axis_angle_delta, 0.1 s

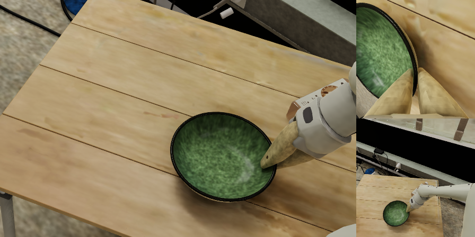R 456 16 36, -11 50 -86, 18 -84 -51, 9. Camera -151 168 853, 63 3 -78, 19 -98 11

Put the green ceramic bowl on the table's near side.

position: 0.1 0.1 -0.5; rotation: -0.02 -1.00 -0.03 0.4; gripper: 4.1
